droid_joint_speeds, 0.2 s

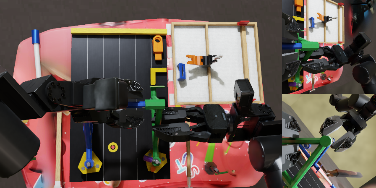R joints -7 -26 17 -69 -32 13 85, 330 -91 132, 0 100 -1, 79 0 -62, 14. L joints -34 37 -53 -116 14 48 -48, 371 -41 191, 1 -71 -70, -100 -1 -1, 26. Camera 301 7 858, 14 -8 -99, -1 -100 8

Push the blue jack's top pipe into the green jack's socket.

[0.00, 0.00, 0.00, 0.00, 0.00, 0.00, 0.00, 1.00, 0.01, 0.01, 0.01, 0.00, 0.01, -0.01, 0.00, 0.66]
